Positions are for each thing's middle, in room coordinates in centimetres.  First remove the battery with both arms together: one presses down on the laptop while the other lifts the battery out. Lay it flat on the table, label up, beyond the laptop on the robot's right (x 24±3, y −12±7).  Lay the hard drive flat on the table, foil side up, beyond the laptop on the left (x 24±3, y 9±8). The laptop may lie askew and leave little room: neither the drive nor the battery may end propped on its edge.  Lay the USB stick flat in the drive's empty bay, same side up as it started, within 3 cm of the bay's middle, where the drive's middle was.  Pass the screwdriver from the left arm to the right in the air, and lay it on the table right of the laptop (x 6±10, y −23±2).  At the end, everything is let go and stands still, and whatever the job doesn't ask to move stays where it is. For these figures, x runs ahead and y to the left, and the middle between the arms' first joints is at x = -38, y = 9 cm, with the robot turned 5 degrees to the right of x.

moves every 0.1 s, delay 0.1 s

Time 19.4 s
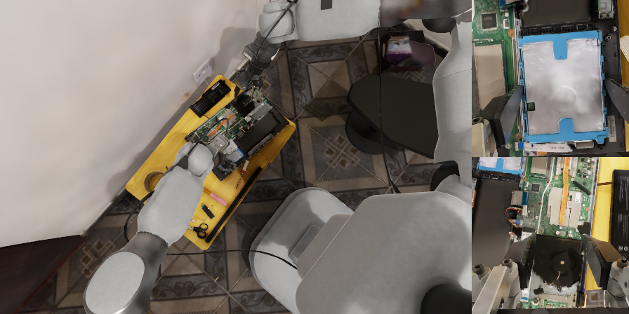C579 R504716335468588465425499566045e601603339 L491741291525595520565499424076e449616204

R548489462483497513491 L481472509
R543491467485497511494 L459481511502498500490
R538493471487497510500e541514487 L443491511501497501490
R527495480491498507500e529512490 L432497510500496502490
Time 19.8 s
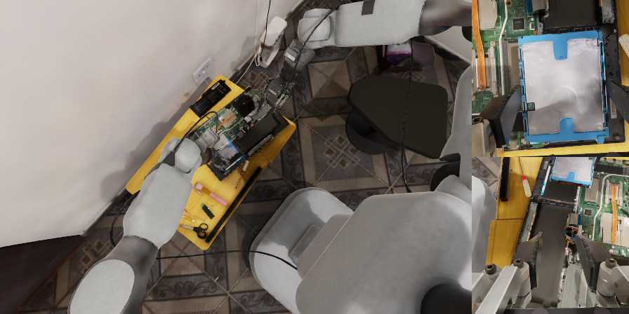C579 R522711322456571445421499562035e622606336 L482733294527594521564499424076e448610203

R518497487494500504500 L430498510501496501490
R506497493497500502500 L428498511501497501490e501513499
R502499497 L429499510500497501490e503518503
L437502512501496500490
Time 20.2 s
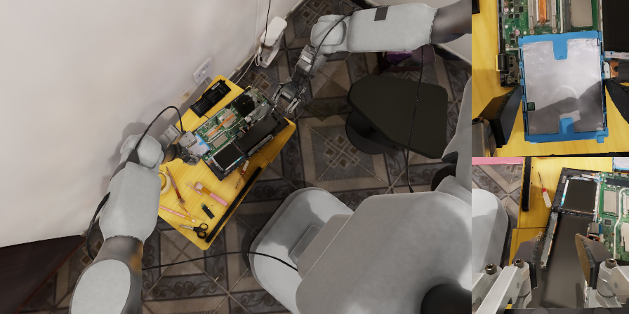C579 R528710317453565440421500561034e629609333 L456732296526594521566499425076e448612204

L441505511502496501490
L456513507501497501490
L470519504
L486523503
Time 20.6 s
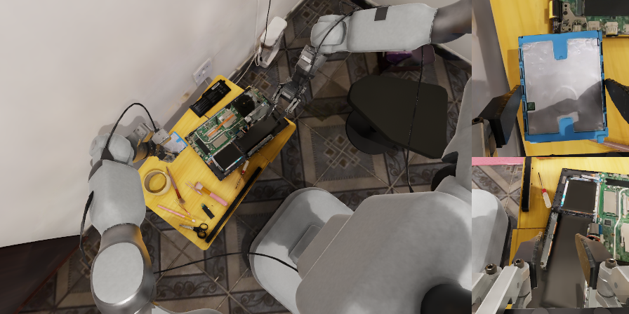C579 R528710317453565440421500561034e629609333 L436735299525594523569500427076e452620209

L493523501
L497518500
L499513500
L499507501
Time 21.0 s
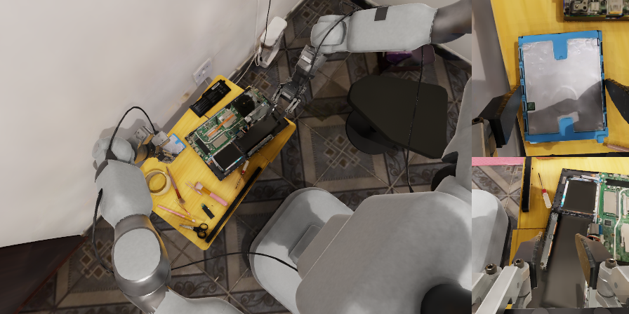C579 R528710317453565440421500561034e629609333 L434743299525594523569500428076e456627213

L499504501e502509499
L500502501e501507498
L502500503
hold
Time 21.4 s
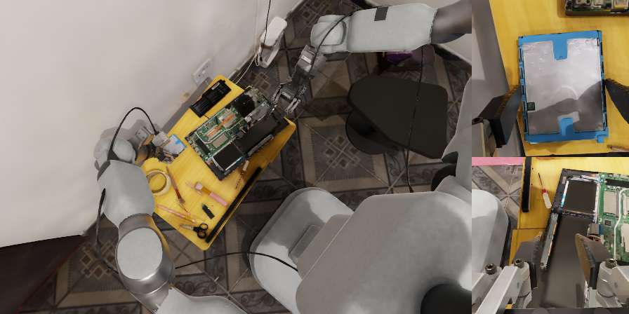C579 R528710317453565440421500561034e629609333 L434745299524594523569500428076e457630214

hold
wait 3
L500501500500500500514
L500501500500500500511
L500500500500500500508
